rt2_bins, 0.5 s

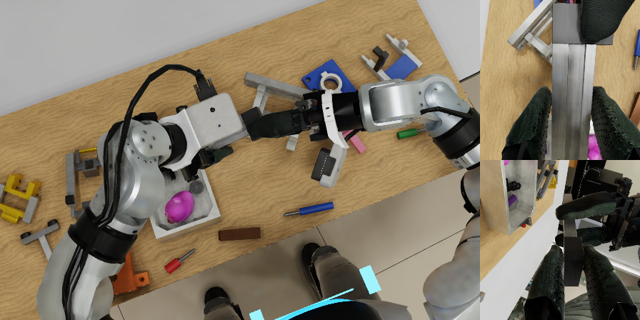R 299 -37 209, 28 91 -31, -14 36 92, 14. L 314 15 188, 13 -58 -81, -99 -1 -15, 29. Camera 85 78 951, 24 -10 -97, -38 -92 0

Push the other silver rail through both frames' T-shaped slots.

0 128 128 127 127 128 128 255 128 128 128 129 128 130 106
